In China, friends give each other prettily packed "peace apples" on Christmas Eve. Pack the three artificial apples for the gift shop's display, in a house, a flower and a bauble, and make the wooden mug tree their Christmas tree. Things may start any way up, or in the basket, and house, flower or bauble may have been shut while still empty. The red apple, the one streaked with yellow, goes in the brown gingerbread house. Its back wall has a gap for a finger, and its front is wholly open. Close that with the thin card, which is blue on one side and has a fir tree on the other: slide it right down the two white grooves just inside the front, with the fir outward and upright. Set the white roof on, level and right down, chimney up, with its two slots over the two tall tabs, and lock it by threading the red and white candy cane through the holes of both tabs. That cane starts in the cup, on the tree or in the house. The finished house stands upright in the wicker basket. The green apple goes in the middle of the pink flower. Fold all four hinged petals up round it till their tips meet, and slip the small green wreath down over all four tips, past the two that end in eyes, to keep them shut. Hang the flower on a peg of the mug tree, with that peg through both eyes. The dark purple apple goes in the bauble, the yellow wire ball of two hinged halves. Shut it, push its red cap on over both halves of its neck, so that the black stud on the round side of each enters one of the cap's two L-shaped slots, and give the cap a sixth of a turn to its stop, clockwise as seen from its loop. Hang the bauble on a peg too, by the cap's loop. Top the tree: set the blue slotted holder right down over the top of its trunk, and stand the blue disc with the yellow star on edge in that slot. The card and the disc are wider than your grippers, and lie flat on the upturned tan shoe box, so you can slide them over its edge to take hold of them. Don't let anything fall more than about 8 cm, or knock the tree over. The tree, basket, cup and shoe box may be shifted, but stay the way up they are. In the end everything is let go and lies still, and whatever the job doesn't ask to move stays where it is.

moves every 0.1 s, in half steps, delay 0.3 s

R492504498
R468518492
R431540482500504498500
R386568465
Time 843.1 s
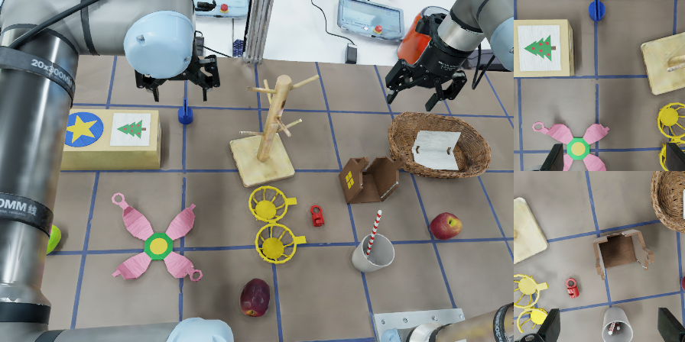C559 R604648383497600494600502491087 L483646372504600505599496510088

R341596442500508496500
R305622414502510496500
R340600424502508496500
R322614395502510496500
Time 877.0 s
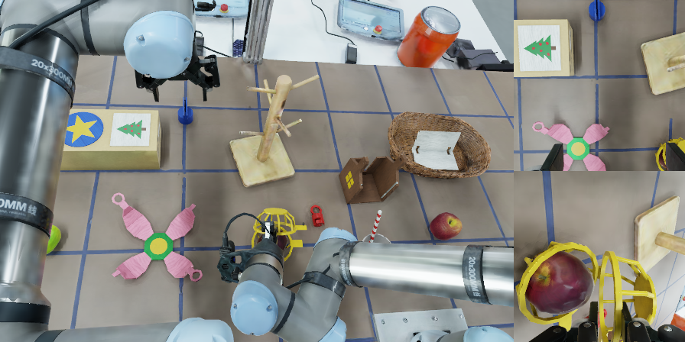C559 R539711327524571566488434575021 L483646372504600505599496510088

R500520462483512517500
R500524462481514517500
R500528464481514519500
R500530462479516521500
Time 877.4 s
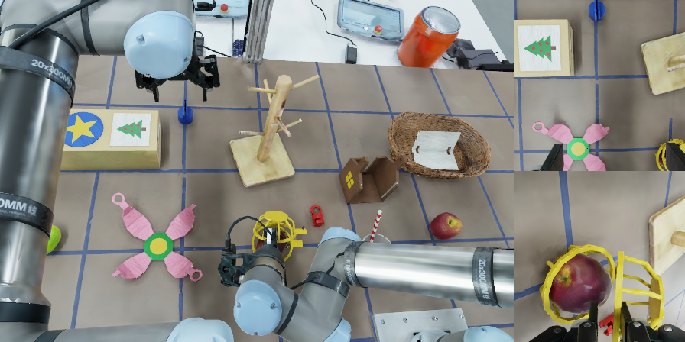C559 R539713322522577560497440580021 L483646372504600505599496510088

R500526470481514517500
R500528472481514517500
R498532474481514517500
R498536474481514519500
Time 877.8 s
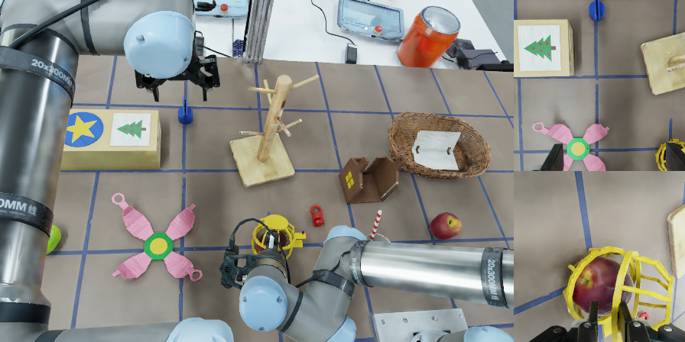C559 R539717318519584552506447584021 L483646372504600505599496510088

R497532478483514517500
R497534480483514517500
R499536484483514517500
R499538486483514517500
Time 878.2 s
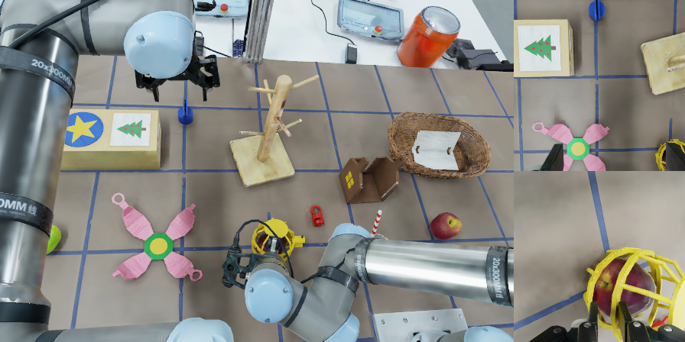C559 R539721316516588545513453587021 L483646372504600505599496510088

R499538486483512517500
R499532490485510513500
R498522492489506509500
R500514496494504506500
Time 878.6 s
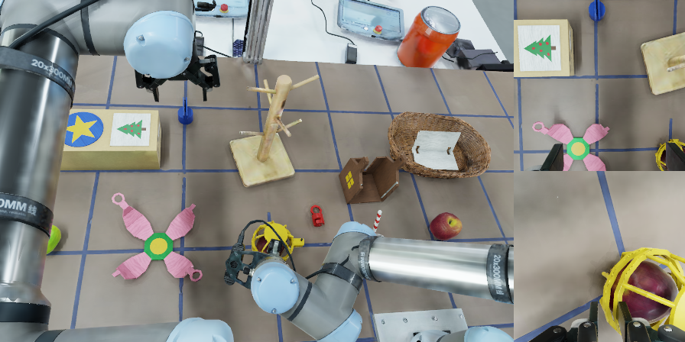C559 R539725314512592537521461589021 L483646372504600505599496510088

R500508498
R500504498
R500492494
R501480490
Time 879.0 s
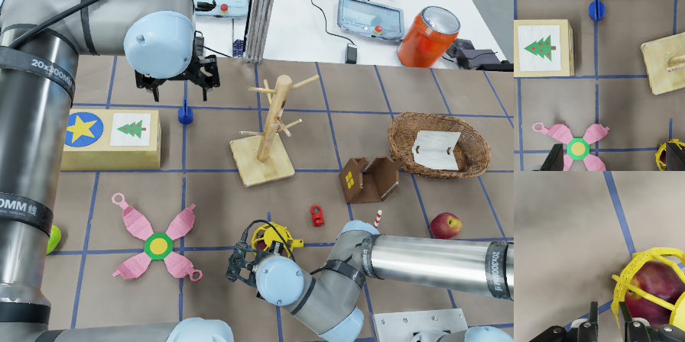C559 R538727313509594533525466590021 L483646372504600505599496510088

R499468486
R495458486
R495454486
R495452484
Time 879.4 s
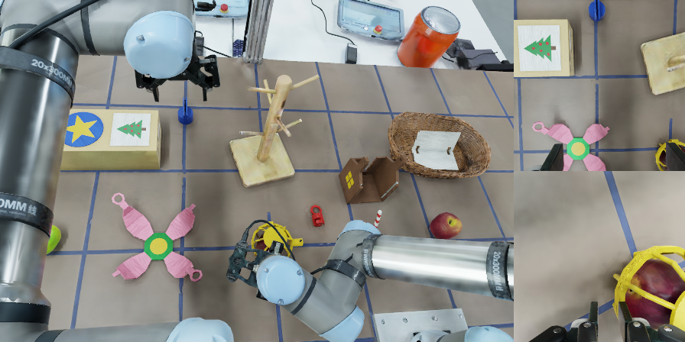C559 R539726312510594533525466591021 L483646372504600505599496510088

R495454486
R495466488
R496476492
R498486496
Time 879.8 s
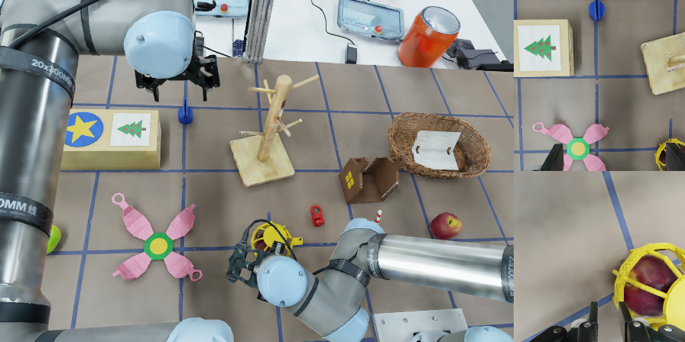C559 R538721310509594533525466591021 L483646372504600505599496510088

R498492498
R498494500
R498496500
hold
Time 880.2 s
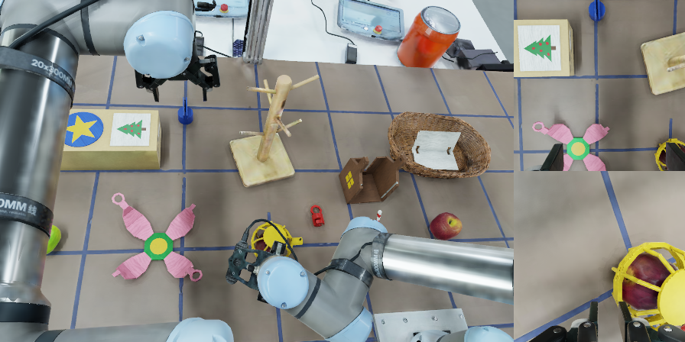C559 R538719310509594533525466591021 L483646372504600505599496510088

hold
hold
hold
hold
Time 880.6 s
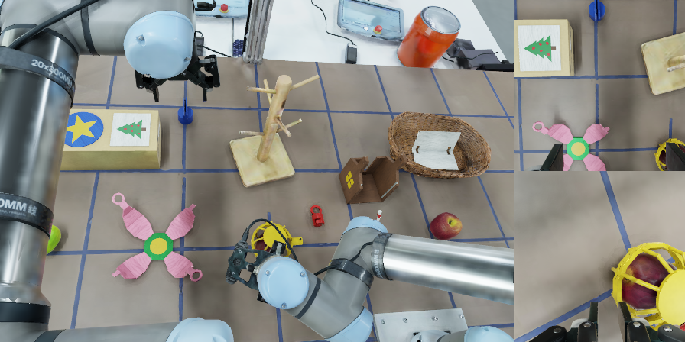C559 R538718310509594533525466590021 L483646372504600505599496510088

R502500502500498498500
R510498505498494496500
R517496509497486490500
R529494514495476484500
R541490520493466478500
R551488525492456471500
R560486528488448467500
R570484530484442465500
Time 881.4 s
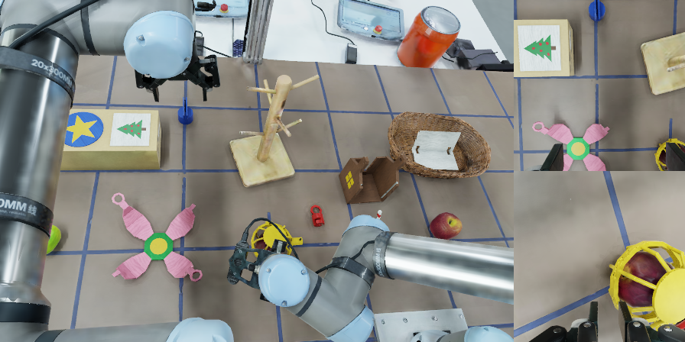C559 R540718311511594532518466592021 L483646372504600505599496510088

R576482531482438461500
R580480529478434461500
R583480527476434461500
R583480525474434460500
